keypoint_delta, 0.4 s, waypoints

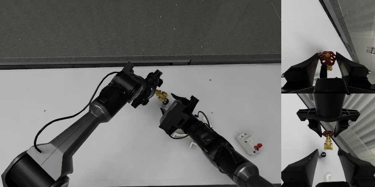R 88 580 222, -42 47 78, 57 -53 63, 54. L 28 586 284, 27 85 46, 59 -52 62, 53. Camera 726, -2 91 41, 100 2 0

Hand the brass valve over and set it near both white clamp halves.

R482520534499504496506500502 L500501500476521474523479524
